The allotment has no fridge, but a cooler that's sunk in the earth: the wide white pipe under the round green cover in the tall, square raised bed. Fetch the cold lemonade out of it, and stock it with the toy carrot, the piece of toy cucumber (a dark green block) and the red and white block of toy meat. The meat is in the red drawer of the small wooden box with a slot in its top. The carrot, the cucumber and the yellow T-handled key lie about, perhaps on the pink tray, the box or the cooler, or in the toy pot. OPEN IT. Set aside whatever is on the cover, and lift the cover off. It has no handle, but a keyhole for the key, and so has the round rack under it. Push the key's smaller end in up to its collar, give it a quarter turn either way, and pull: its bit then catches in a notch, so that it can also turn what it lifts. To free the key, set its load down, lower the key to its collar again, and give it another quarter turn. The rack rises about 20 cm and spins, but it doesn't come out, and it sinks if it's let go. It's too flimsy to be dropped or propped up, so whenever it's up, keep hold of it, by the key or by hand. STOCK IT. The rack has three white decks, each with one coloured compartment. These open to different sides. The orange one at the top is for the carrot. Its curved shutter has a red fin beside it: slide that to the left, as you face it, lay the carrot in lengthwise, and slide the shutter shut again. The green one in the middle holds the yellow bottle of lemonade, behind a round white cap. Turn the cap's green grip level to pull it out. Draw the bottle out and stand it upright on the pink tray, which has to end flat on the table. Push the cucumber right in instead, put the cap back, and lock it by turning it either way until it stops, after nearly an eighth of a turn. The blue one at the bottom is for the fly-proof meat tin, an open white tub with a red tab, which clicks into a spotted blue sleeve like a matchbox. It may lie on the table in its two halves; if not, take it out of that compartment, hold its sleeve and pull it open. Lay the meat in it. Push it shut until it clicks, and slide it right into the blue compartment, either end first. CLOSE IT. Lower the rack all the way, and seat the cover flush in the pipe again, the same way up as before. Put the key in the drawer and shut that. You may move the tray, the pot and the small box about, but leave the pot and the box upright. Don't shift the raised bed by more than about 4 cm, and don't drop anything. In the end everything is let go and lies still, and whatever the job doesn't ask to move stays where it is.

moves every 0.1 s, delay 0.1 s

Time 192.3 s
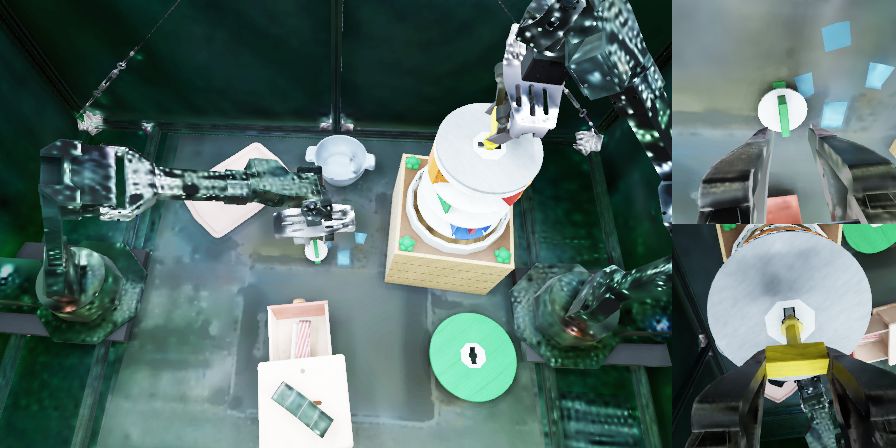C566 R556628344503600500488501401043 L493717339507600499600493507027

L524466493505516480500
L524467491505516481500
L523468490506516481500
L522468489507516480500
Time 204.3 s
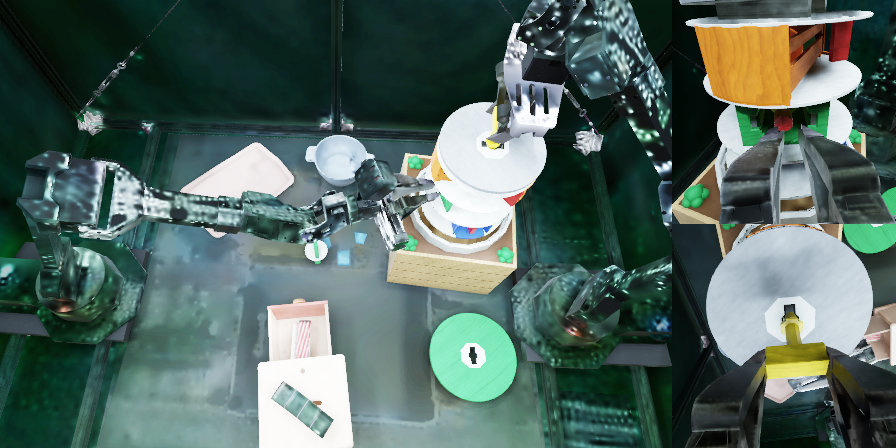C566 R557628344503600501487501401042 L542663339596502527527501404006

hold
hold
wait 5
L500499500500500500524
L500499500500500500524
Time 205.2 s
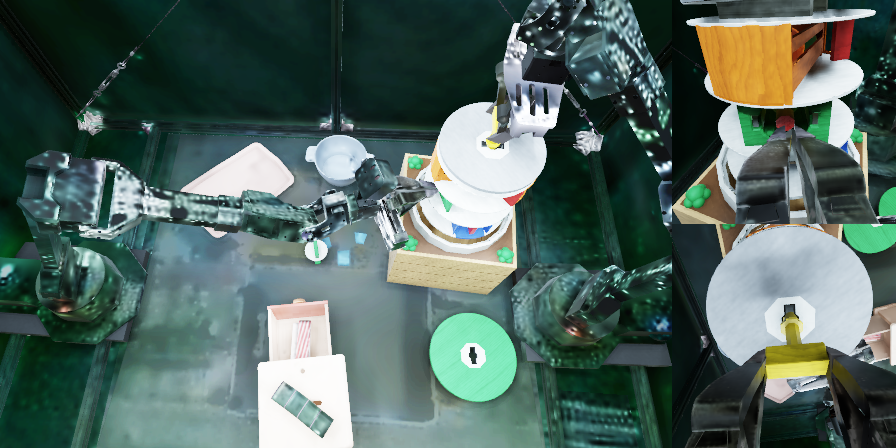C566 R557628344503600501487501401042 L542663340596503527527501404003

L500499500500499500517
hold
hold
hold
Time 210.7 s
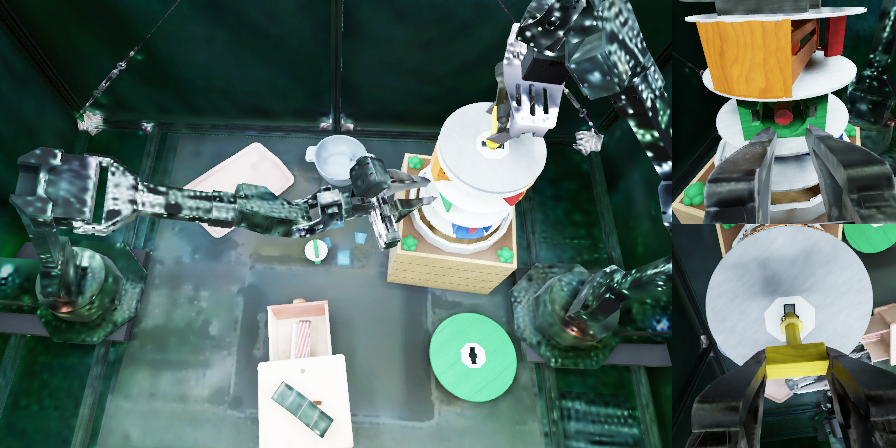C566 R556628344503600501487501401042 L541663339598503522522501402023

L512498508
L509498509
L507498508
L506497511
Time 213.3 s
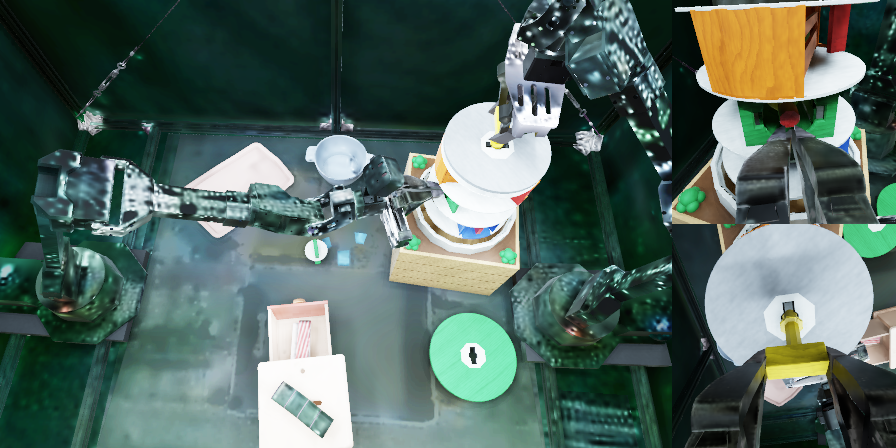C566 R557628344505600500488501401043 L545665340598503521521501402000

R497500500 L489491501
R497500500 L488491500
R497500500 L491491500
R497500500 L493491500
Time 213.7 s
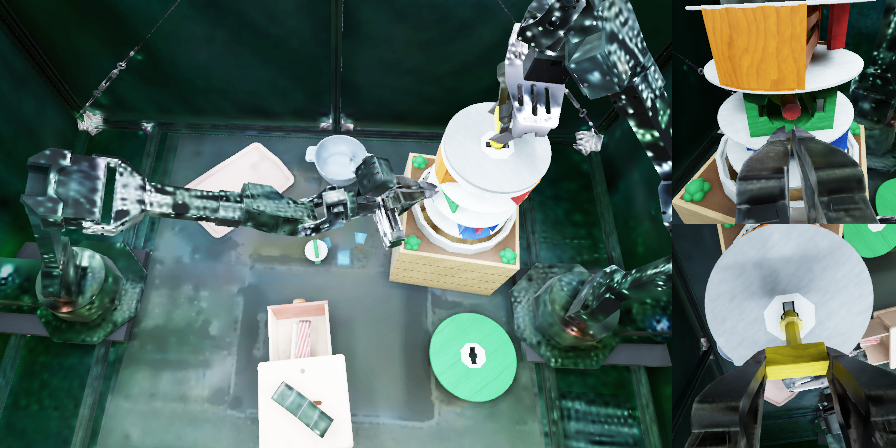C566 R557628344504600500488501401043 L542665340598503522522501402000

R497500500 L495491500
R497500500 L496490500
R497500500 L497492500
R497500500 L497491500
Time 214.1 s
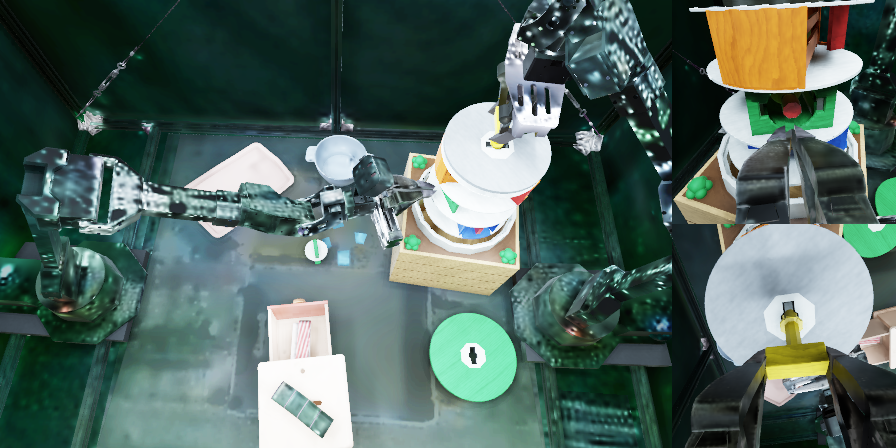C566 R557628344504600500488501401043 L541664340598503522522500402000

R497500500 L497493500501500499524
R498499500 L498496501500500500524
R497500500 L499499500500500500517
R497500500
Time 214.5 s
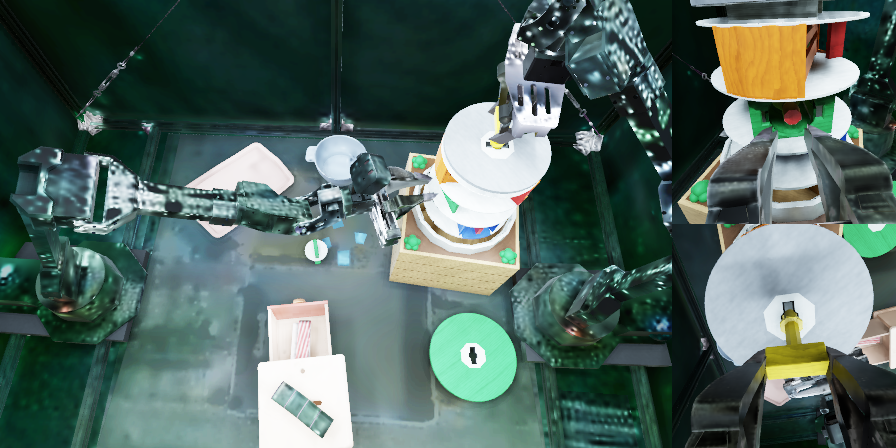C566 R557628344504600500488501401043 L540662340598502522522501402022

R497500500
R497499500
R497500500
R497500500 L501501501
R498500500 L503501501
R497500500 L505502502
R497499500 L508502502
R498500500 L508504503
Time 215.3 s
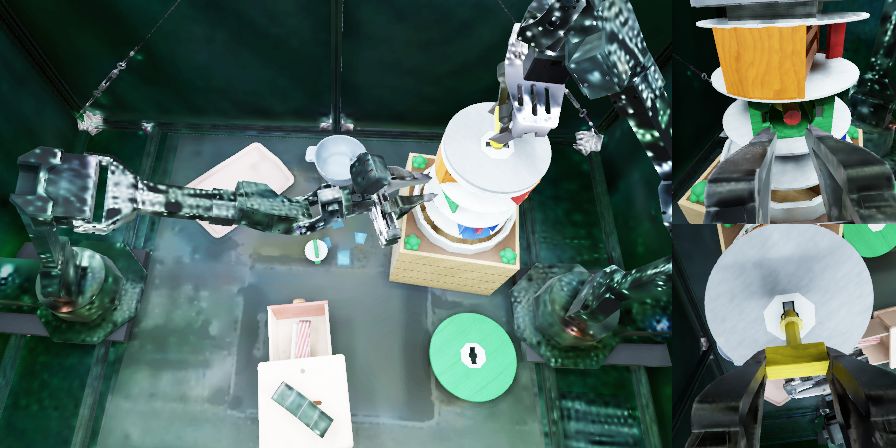C566 R557628344504600500488501401043 L540662340598502522522501402023

R498499500 L508506503
R498499500 L506507503
R497500500 L505505502
R497500500 L504506503
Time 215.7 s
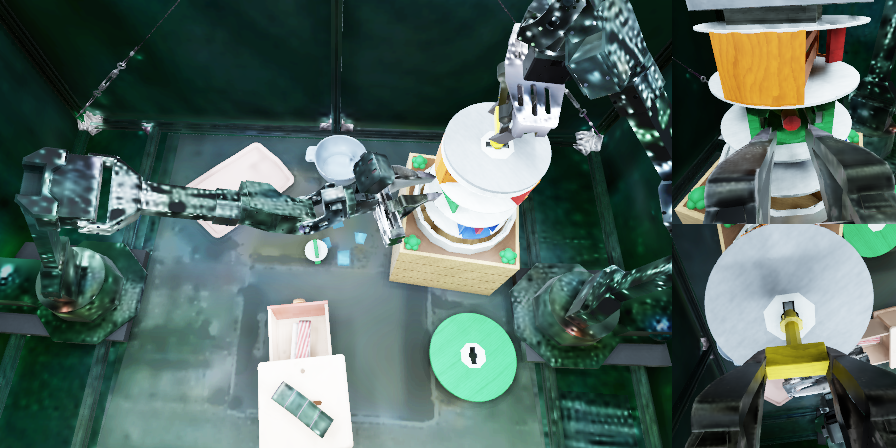C566 R557628344504600500488501401043 L542662340598501522522500402023

R497500500 L504505503
R498499500 L504506503
R497500500 L504506502
R498500500 L502504503500500501477
R498499500 L501503502500500501477
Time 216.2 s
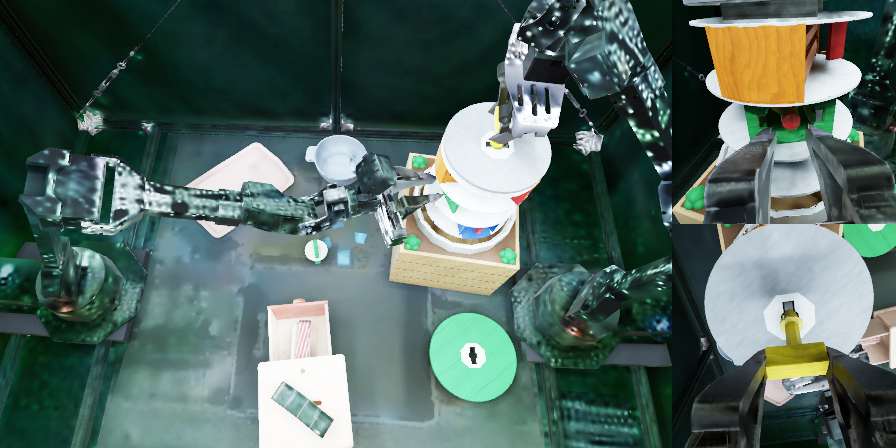C566 R557628344504600500488501401043 L543663340598502522522500402017

R497500500 L500501502500500500489
R497500500
R498500500
R498500500
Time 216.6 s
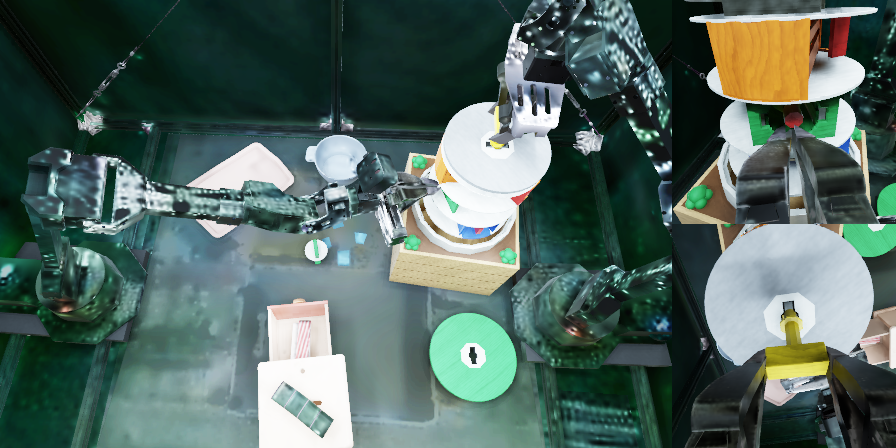C566 R557628344504600500488501401043 L543663341598502522522501402000

R498499500
R497500500
R498500500
R498500500
R498499500
R497500500
R498500500
R498499500
R498499500
hold
R498500500
R498500501
R498500500
L500501499500500501524
R499499500 L500501500500500501524
R501499501 L501500500500500500517
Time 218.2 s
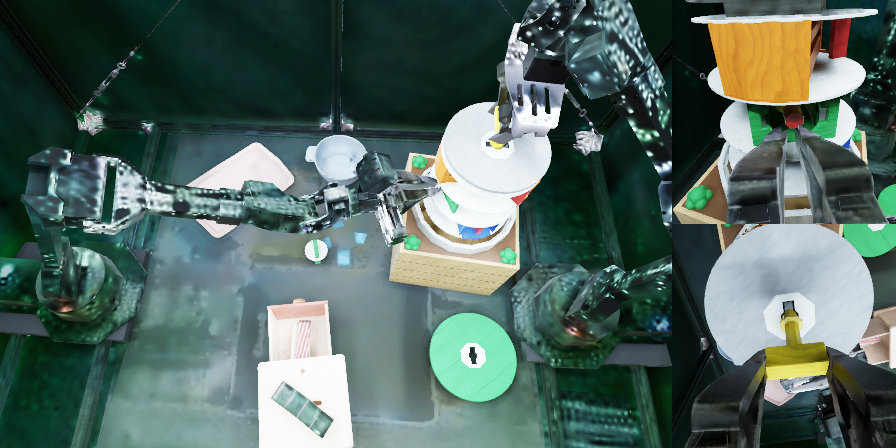C566 R557628344504600500488501401043 L543663341598502522522500402014

R502500501
R504500501
R505499501
R506499501
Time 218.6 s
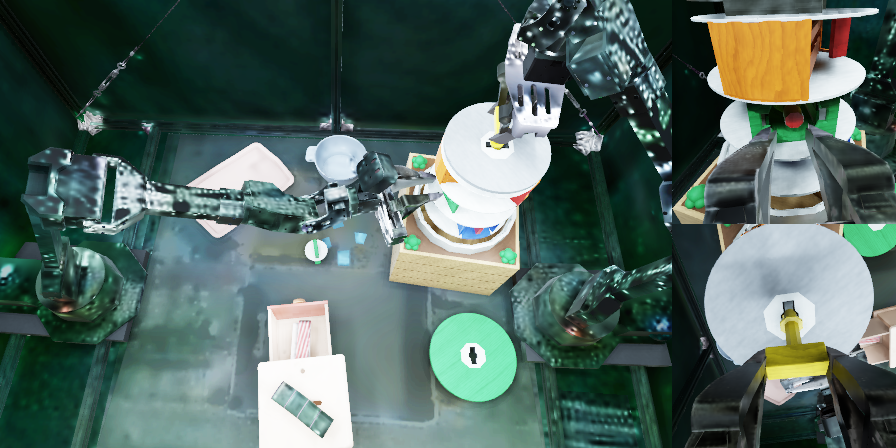C566 R557628344504600501488501401043 L543663341598502522522500402023

R506499501
R506499501 L497499499
R506499502 L493500498
R505499502 L485501496
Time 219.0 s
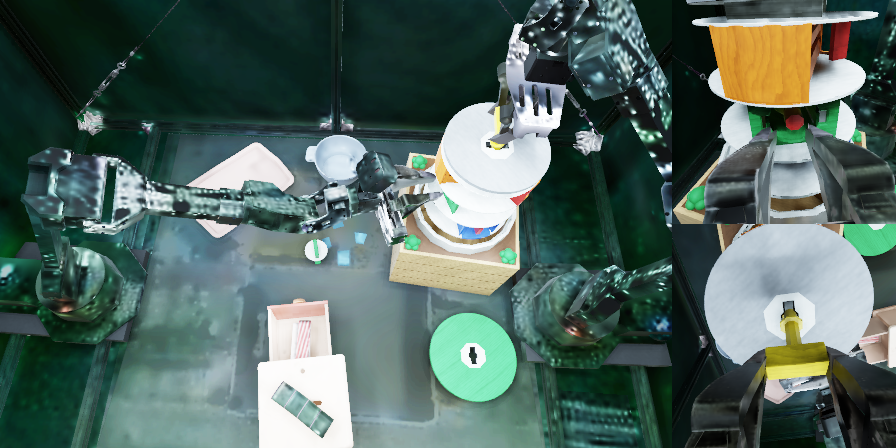C566 R557628344503600501489501401043 L543663341598502522522500402023

R505499501 L477499493
R505500502 L474495490
R505499502 L475496490
R505499501 L478497490
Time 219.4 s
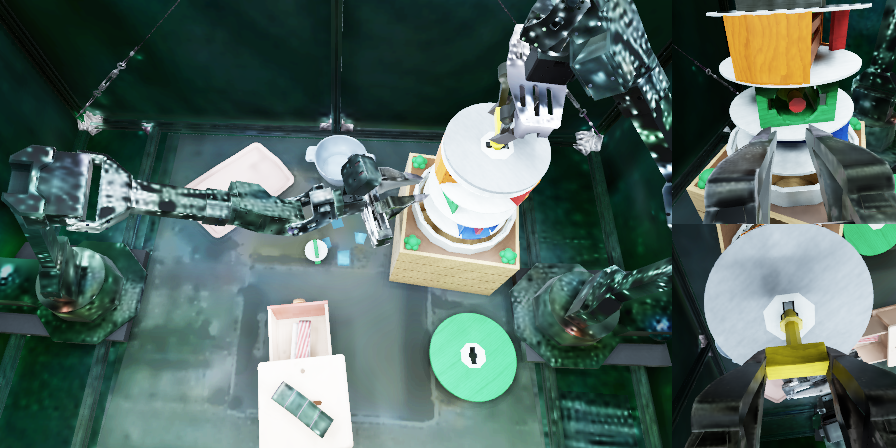C566 R557628344502600500489501401043 L536664341597502523523501403023

R504499502 L481497490
R504499502 L487499491
R503499501 L489500492
R503499501 L490500493
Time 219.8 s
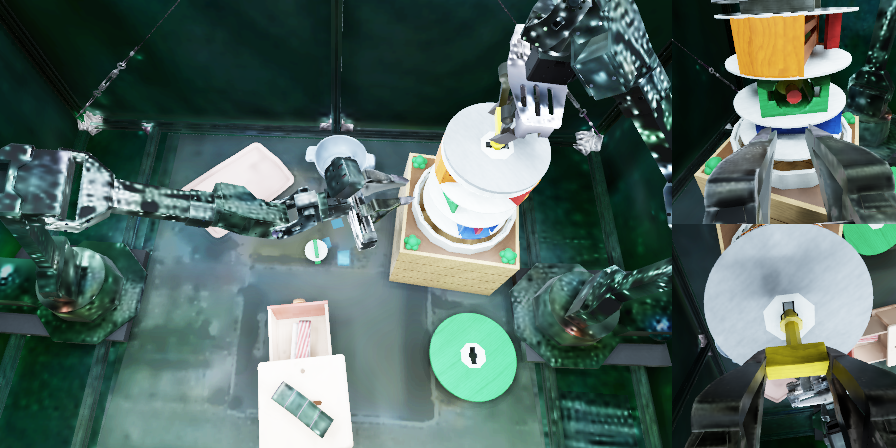C566 R558628344502600500489501401043 L531663339597502523523501403023

R503499501 L489498493
R502500501 L489499493
R502499501 L495499494
R502500501 L501500495
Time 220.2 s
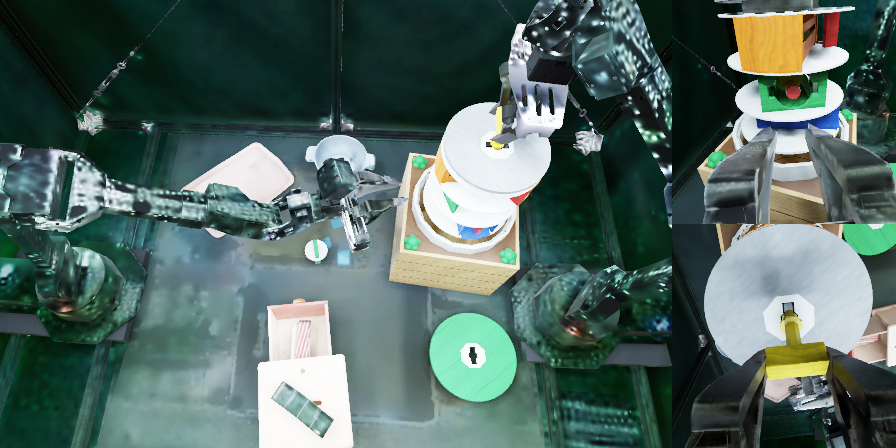C566 R558628344502600500489501401043 L528663339597502523523501403023

L502501495
L501500496
L501501496
L500502496
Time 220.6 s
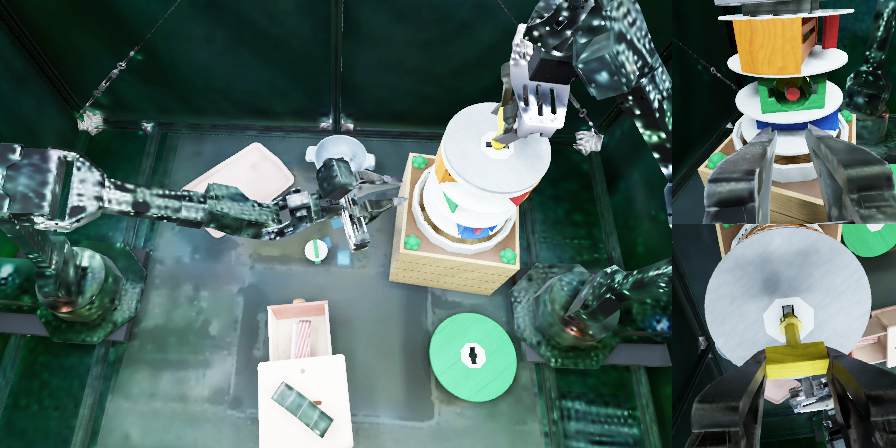C566 R558628344503600500488500401043 L528663339597502523523501403023

L501501496
L501501496
L500502496
L500502497
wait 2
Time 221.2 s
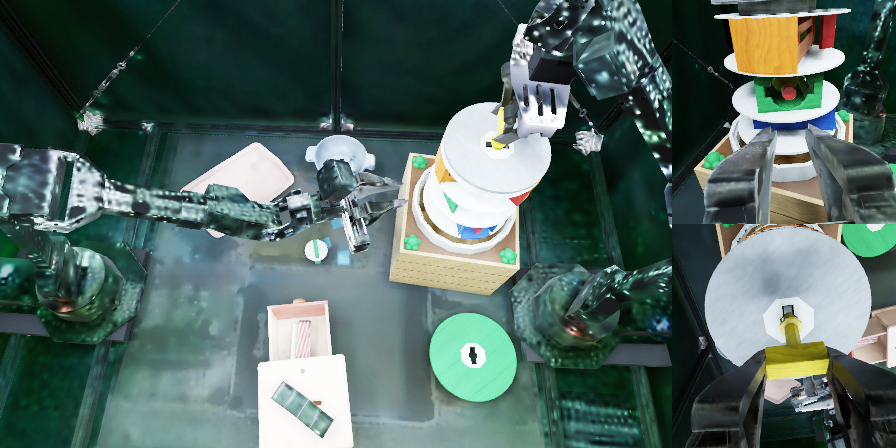C566 R558628344503600500488500401043 L529663338598502522522500402023

hold
L504501501501500500500
L507501500
L516500503501498500500
L522500505500497501500
L527500505500497501500
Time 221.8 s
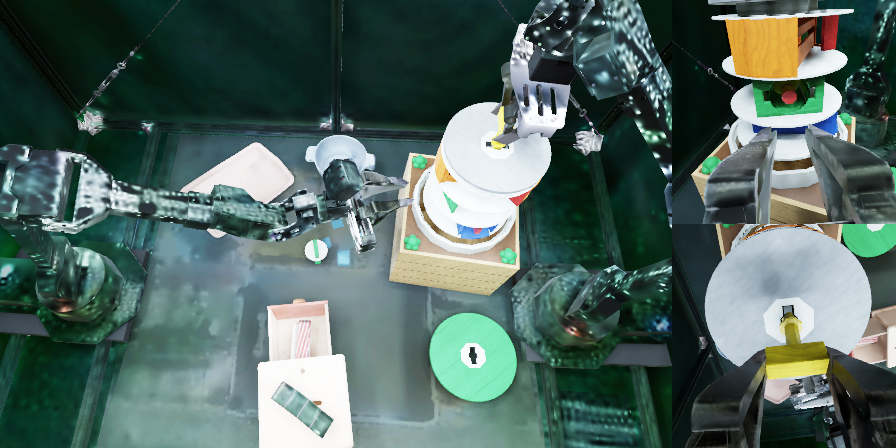C566 R558628344503600500488500401043 L532663338597502523523501403023

L528500505500497501500
L525500505
L522499504
L518500505
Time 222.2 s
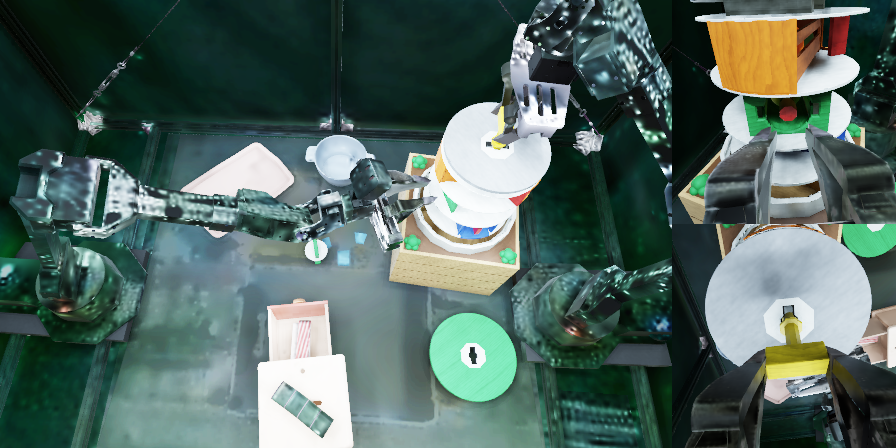C566 R558628344503600500488501401043 L541663339597503526526501403023

L515499506
L512498506
L509499507
L507497507
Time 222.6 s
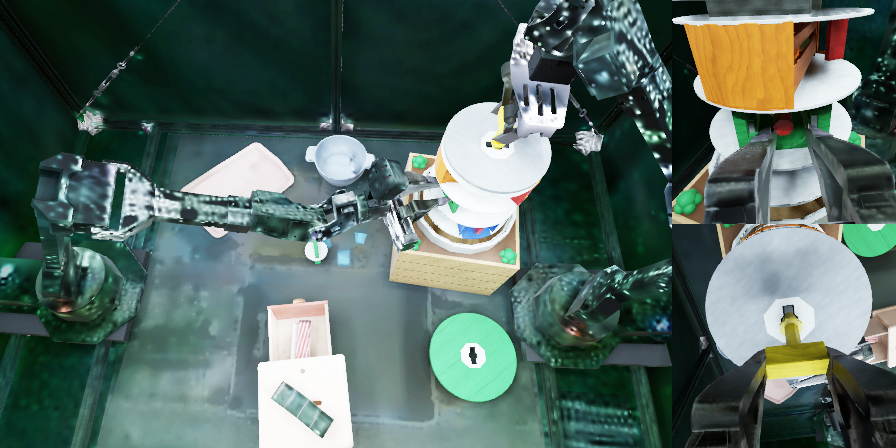C566 R559628344503600500489501401043 L546663339597503525525500403023

L506497510
R497501499 L506498508
R496501499 L505498508
R495501498 L503499507
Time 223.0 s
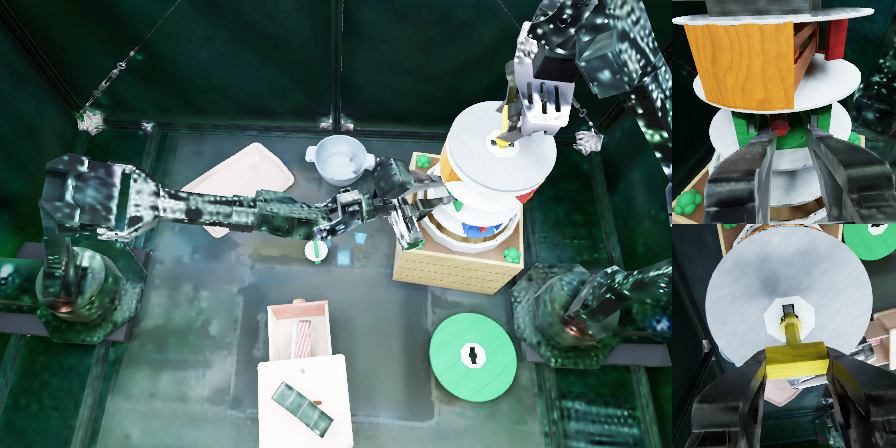C566 R560628345504600501487501401043 L548663339597503525525500403023

R495501499 L502500507
R495501498 L502500507
R495501498 L502500507
R496501498 L501499507
R496501498 L501499507
R495501498 L501499507501498500476
R496501498 L501499506501499500476
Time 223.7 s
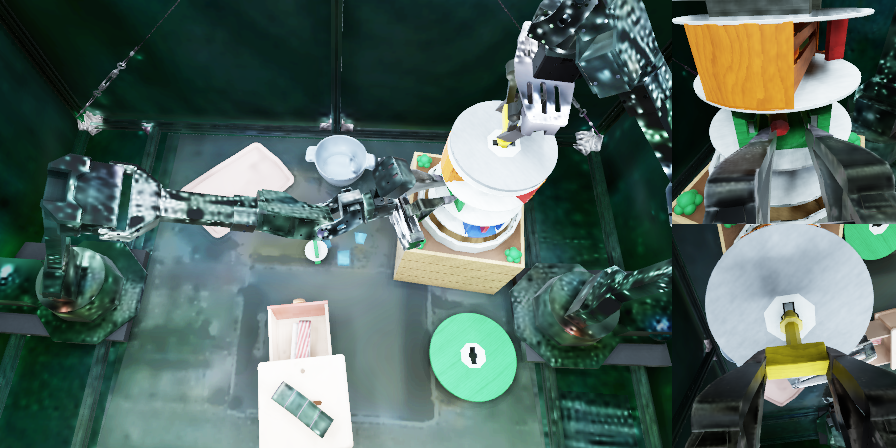C566 R560628345504600501487501401043 L548663339597503525525500403017

R496501498 L500499510501498500489
R496501498 L499500515
R496501497 L499500514
R496501498 L499499515
R496501498 L498500515
R496501498 L497499513
R496501498 L494498514501497499500
R497501498 L492500512
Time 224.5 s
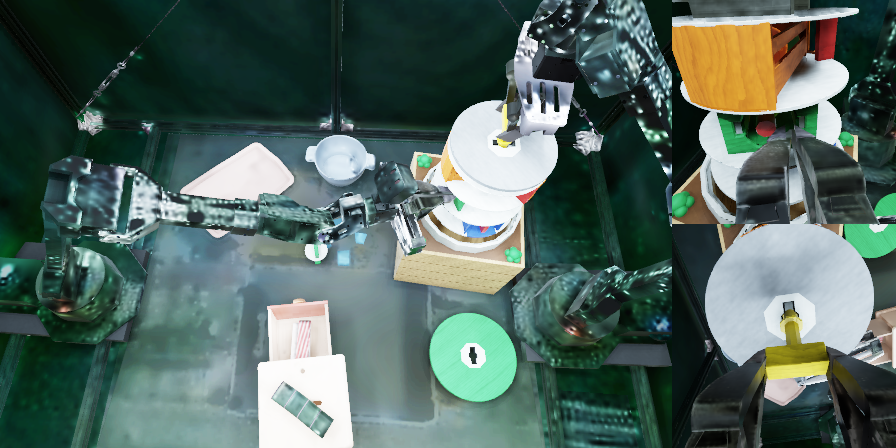C566 R560628345504600501486501401043 L549663337597503524524501403000

R497501497 L489498512
R497501498 L488498508
R497501498 L488494500
R497501498 L488492496
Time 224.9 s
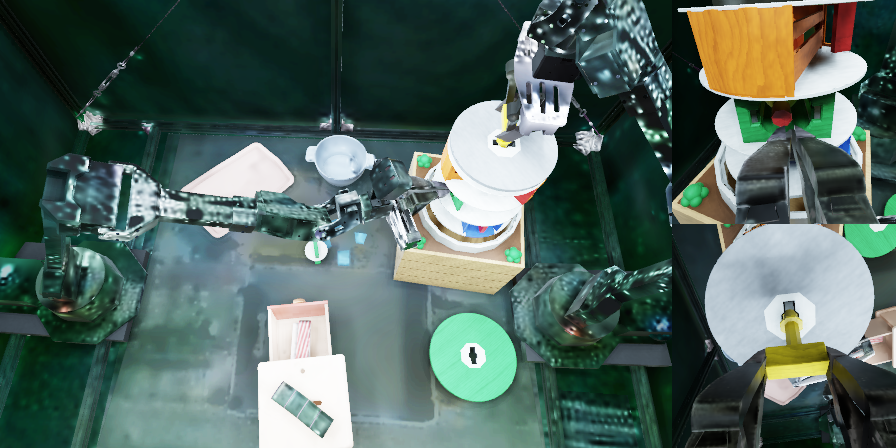C566 R560628345504600501486501401043 L547665340596503526526502404000

R497501498 L489491495
R497501499 L489491495
R497501498 L491491495
R497501498 L492491494
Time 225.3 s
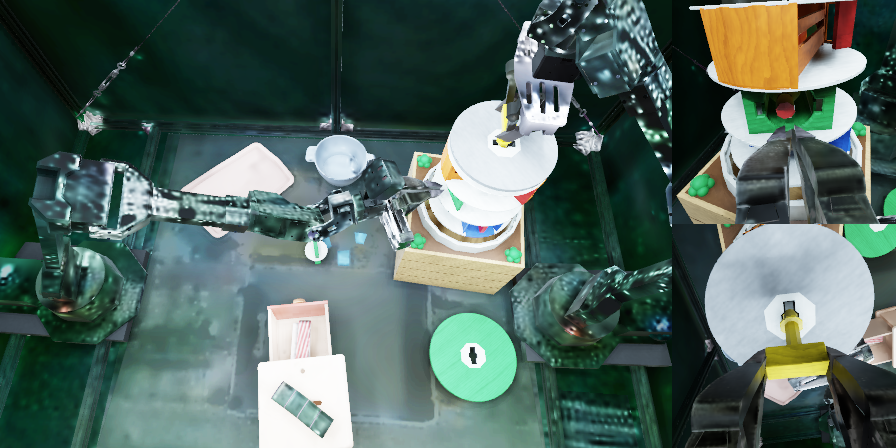C566 R560628345503600501486501401043 L544665341596504527527502404000

R497501498 L494492495
R497501498 L496492496
R497501498 L497492495
R497501498 L497493496
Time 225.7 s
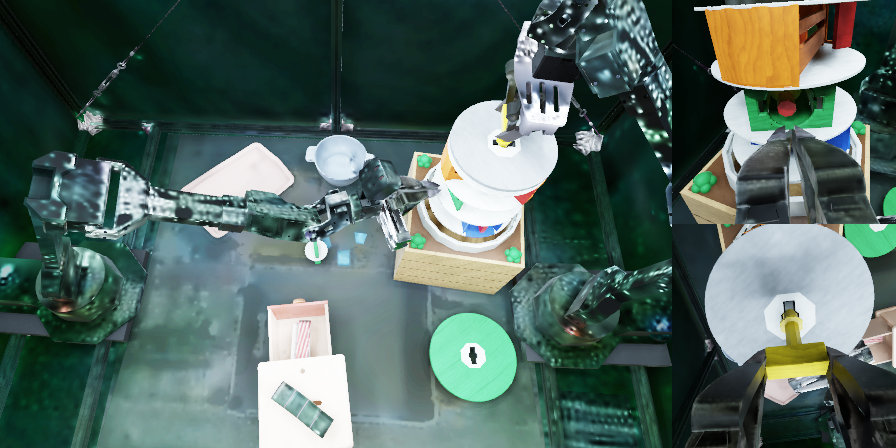C566 R560628345503600501486501401043 L543664341596504527527502404000

R497501498 L497493495500501499524
R497501498 L497493496500501499524
R497501498 L498496497500500499517
R497501498 L500499497
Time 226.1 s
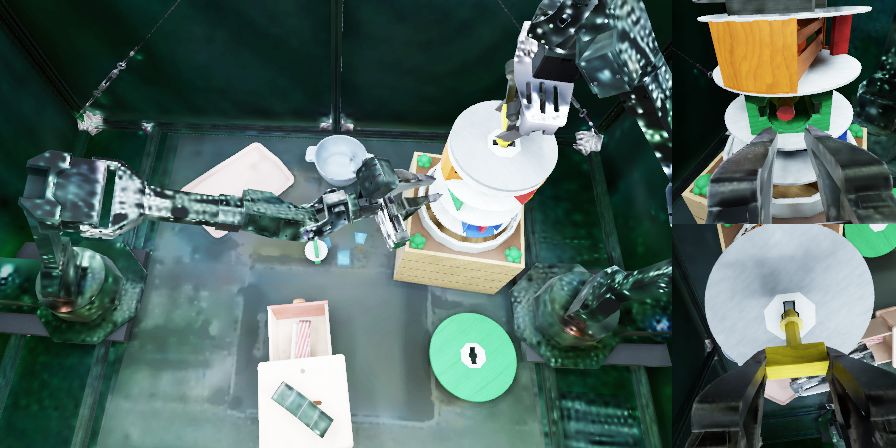C566 R560628345503600501486501401043 L542663340596503527527501404022

R497501498
R497501498
R497501498
R498501498 L501500500
R497501498 L502502501
R498501498 L505501503
R498501498 L508502502
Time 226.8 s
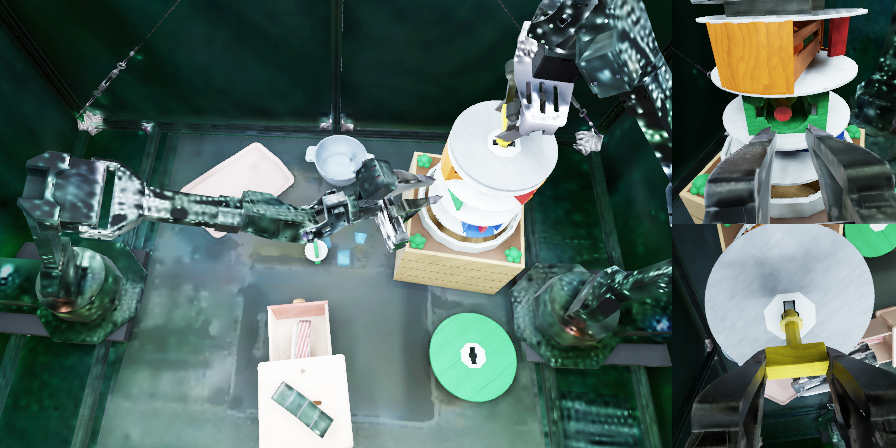C566 R560628345503600501486501401043 L542662339596502527527501404023

R497501498 L508503503
R497501498 L508506503
R497501498 L506506502
R497501498 L504505503
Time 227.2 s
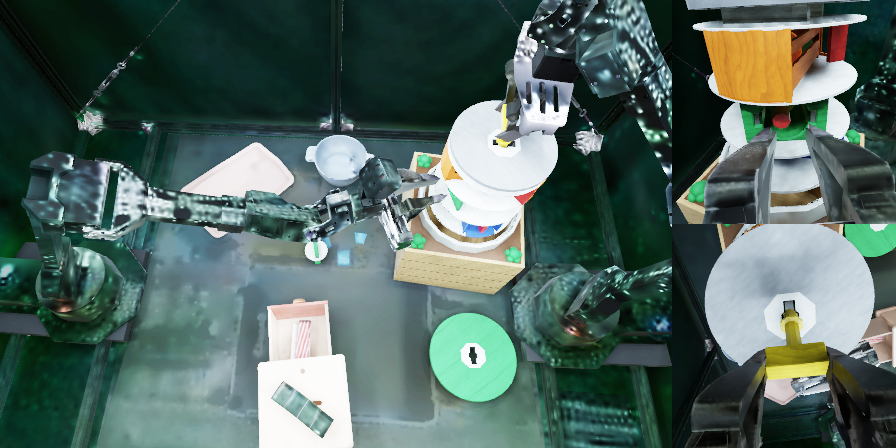C566 R560628345503600501486501401043 L544662339596501527527501404023

R498501498 L503505503
R498500497 L504506502
R498501498 L503507503
R498501498 L502504502
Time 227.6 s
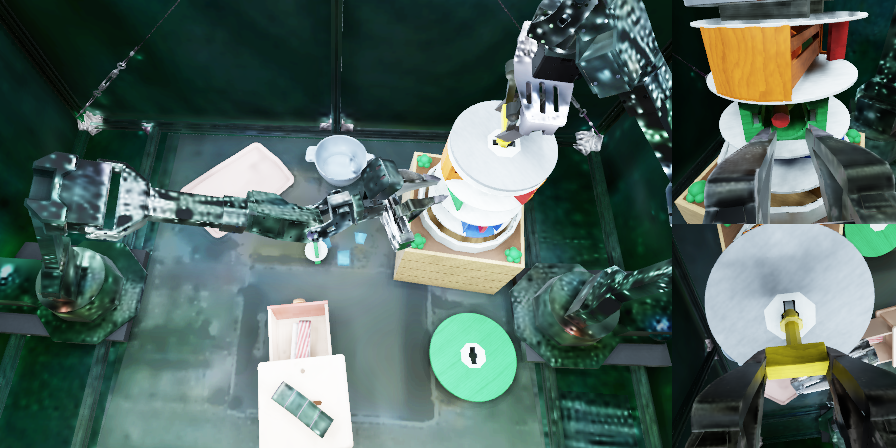C566 R559628345503600501486501401043 L544662339596502527527501404023

R498501498 L501501502500500500476
R498501498 L501501502500500501476
R497500498 L500500502500500500489
R497501498 L500500503
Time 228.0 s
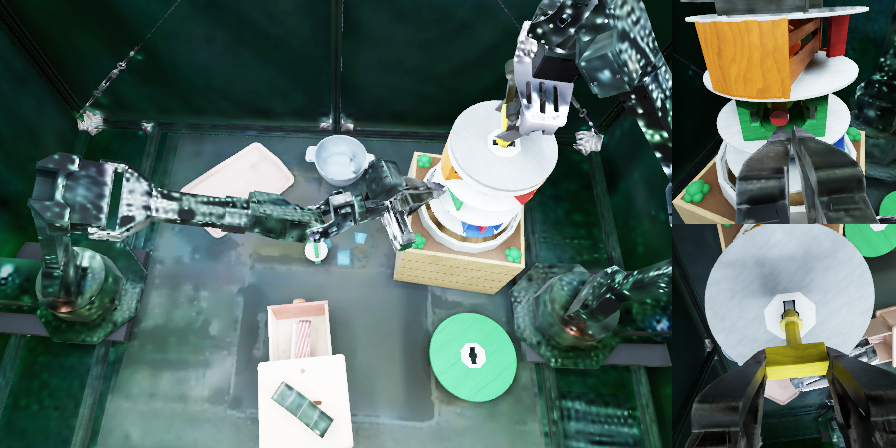C566 R559628345503600501486501401043 L545663339596502526526501404000

R498501498 L500501502
R498501498
R498501498
R498501498 L500498499
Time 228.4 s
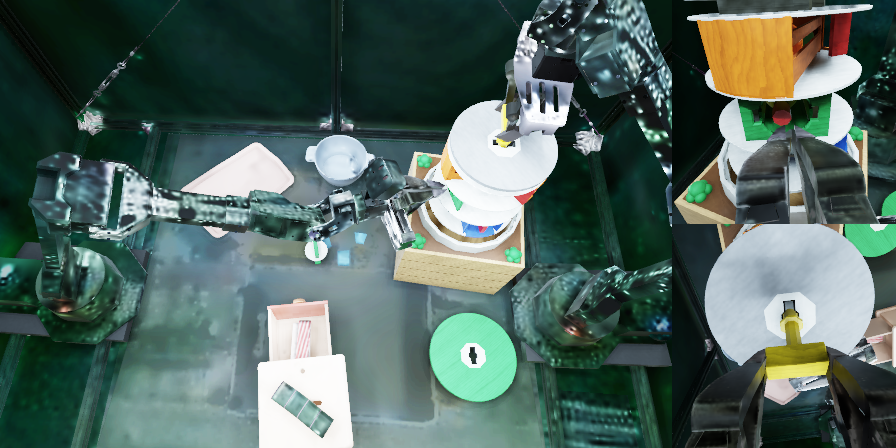C566 R559628345503600501486501401043 L545663340596502526526502404000

R497501498
R498501498
R497501498
R498501498
R498501498
R497501498
R498501498
R498501498
R497501498
R498501498
R498501498
R498501498
R498501498
R498501498
R498501498
R498501498 L500501500500500500520
R499501499 L500500501500500500520
R501501499 L501499502500501500514
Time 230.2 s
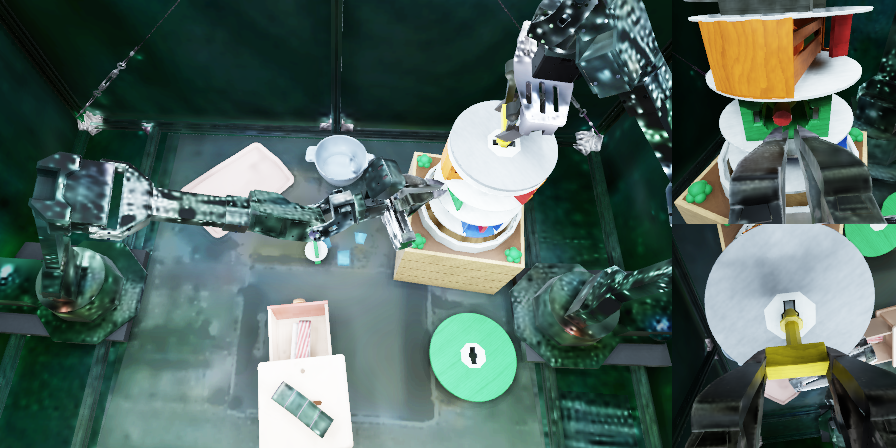C566 R559628345503600501486501401043 L545663340596502526526501404012

R502501499 L502498502
R504501500 L502498504
R506500501 L502497507501501500500
R506500501 L502496507
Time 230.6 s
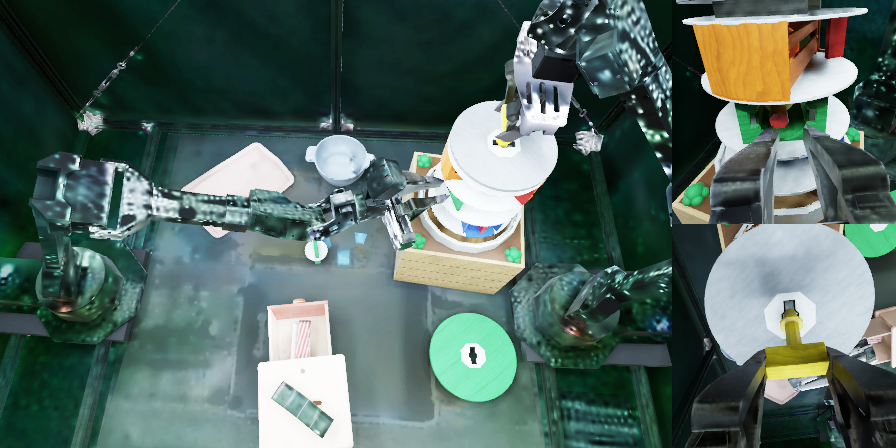C566 R559628345503600501487501401043 L545663339597502525525501403019

R507500502 L501497508500501499500
R507500501 L501498506
R506501501 L501497506
R506500501 L501498505
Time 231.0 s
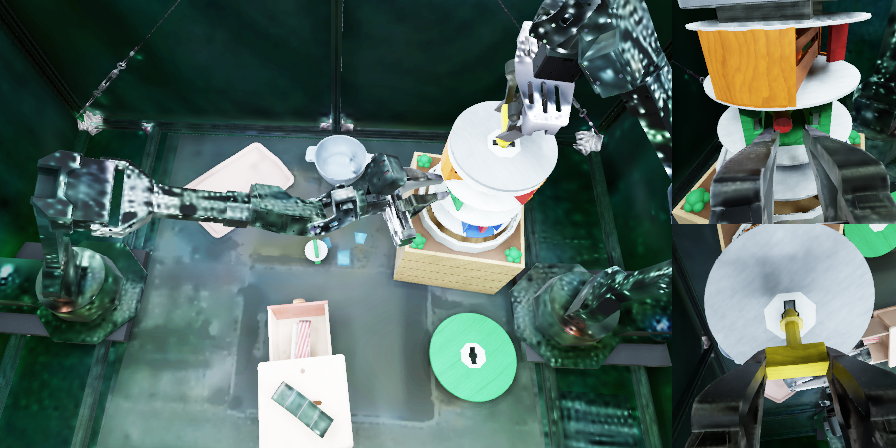C566 R560628345502600501488501401043 L546662340597502523523501403019

R506500501 L501499505
R506500501 L500499505
R505500501 L501499504
R504500501 L500500504
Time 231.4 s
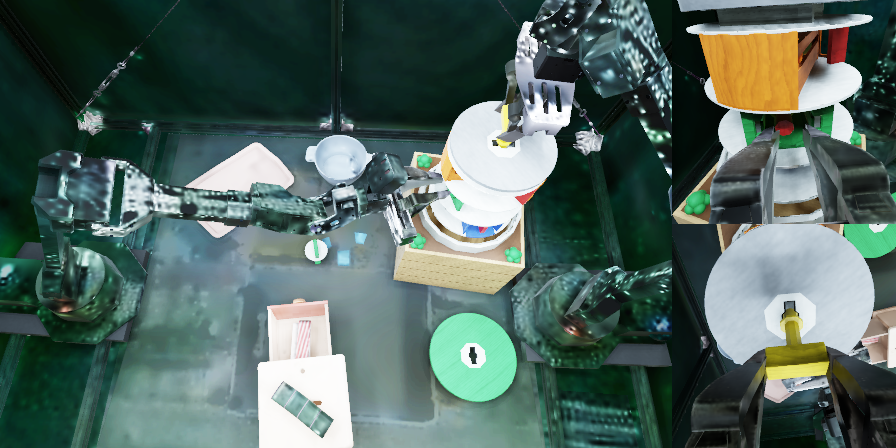C566 R560628345502600500489501401043 L546662341597502523523502403019

R504499501 L500499503
R503499501
R503499501
R503500501
R503500500
R502499501
hold
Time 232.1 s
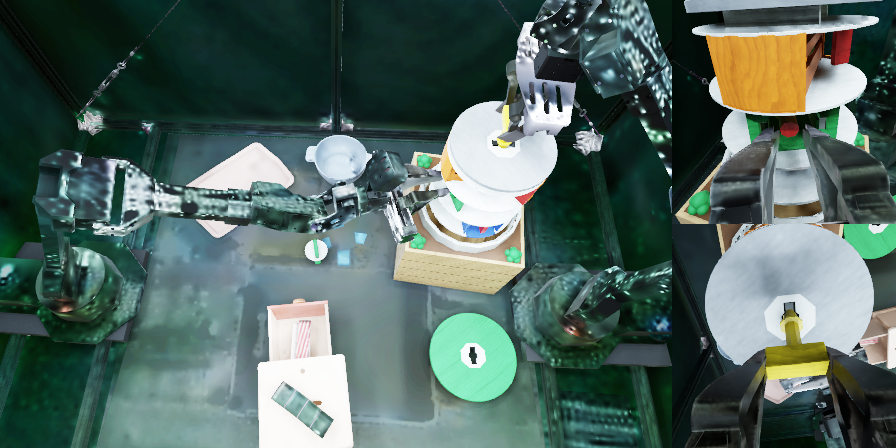C566 R560628345502600500489500401043 L546662342597501523523502403019

hold
hold
hold
hold
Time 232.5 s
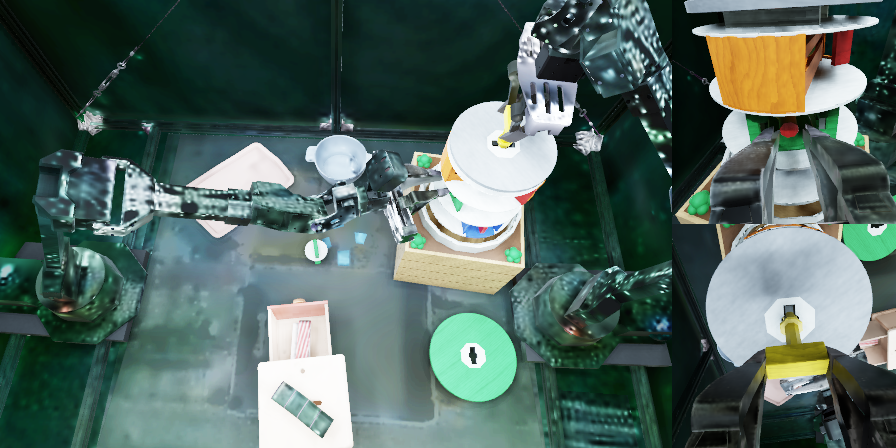C566 R561628345503600500488500401043 L546662342597501524523501403019

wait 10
L501500502
L502499501
L503499501
L503501502
L503502501
L503501502
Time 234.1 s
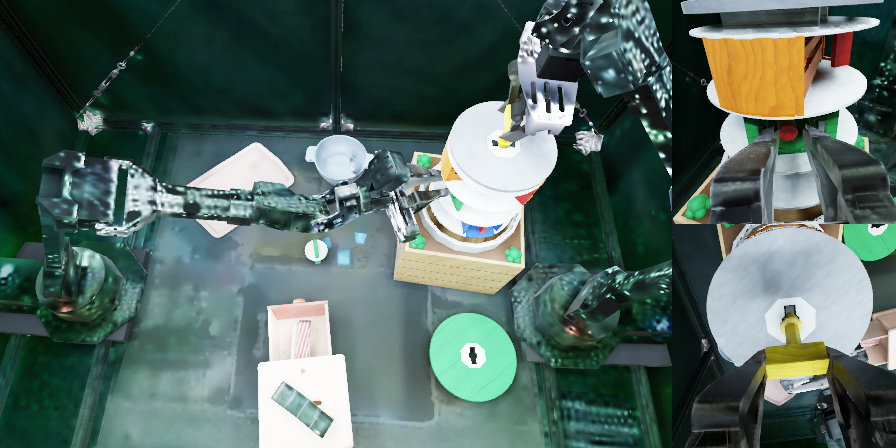C566 R561628345503600500488500401043 L547661342597501523523501403019

L502500502
L502500501
L501499502
hold
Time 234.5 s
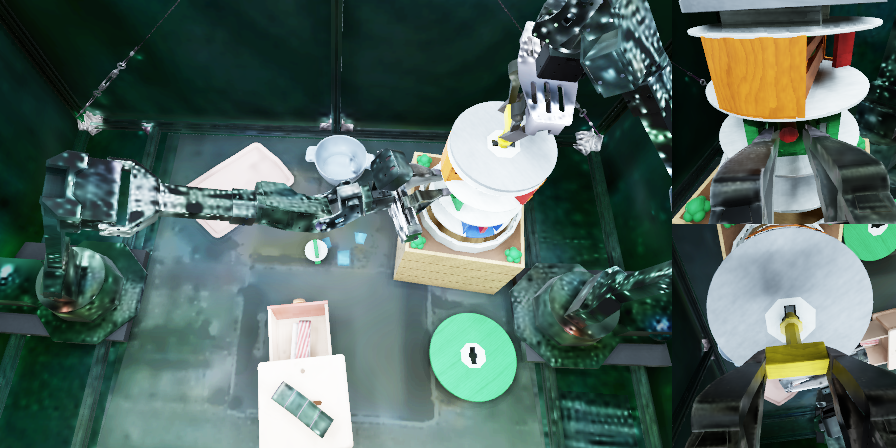C566 R561628345503600500488500401043 L548661342597501523523501403019

hold
hold
hold
L500500501
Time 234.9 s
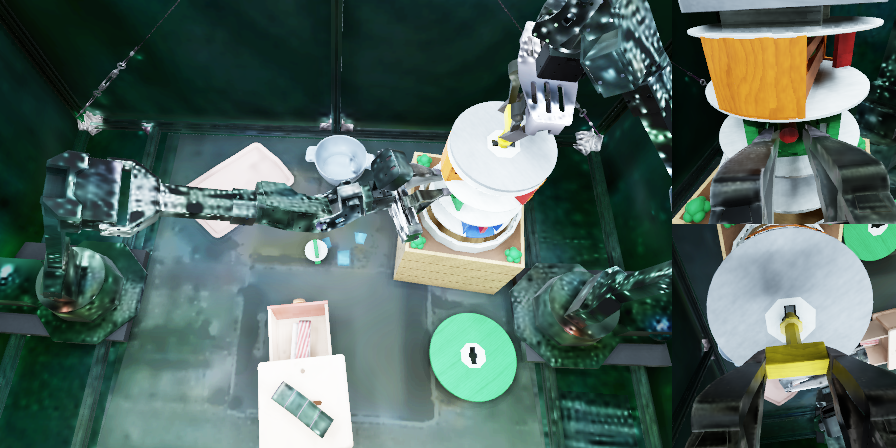C566 R561628345503600500488500401043 L548661342597501523523501403019

hold
L499501502
L499500502
L500501501
L501500500
